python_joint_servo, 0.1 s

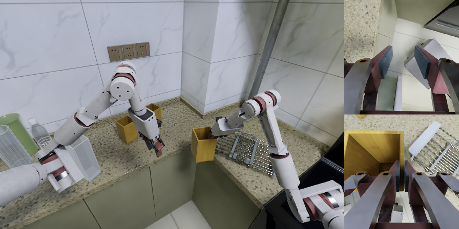R joints 148 -83 -112 -96 22 115 19, 645 -182 223, 54 9 -84, 17 -98 1, 6. L joints -145 -95 145 -107 -50 123 -39, 516 65 280, 13 -14 -98, -70 -71 1, 39. Torso joints 601. Base. Head 0 36. Camera 107 1 730, 81 0 -58, 0 -100 0
right.servo_j([2.590, -1.450, -1.957, -1.675, 0.389, 2.002, 0.334])
right.gripper.move(0.006)
left.servo_j([-2.537, -1.665, 2.532, -1.873, -0.873, 2.145, -0.688])
left.gripper.move(0.039)
torso.move(0.601)
base.move(0.000, 0.000, 0.000)
head.move(0.000, 0.620)

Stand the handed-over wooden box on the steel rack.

right.servo_j([2.613, -1.366, -1.901, -1.633, 0.282, 2.014, 0.423])
right.gripper.move(0.000)
left.gripper.move(0.041)
base.move(0.000, 0.000, -0.002)
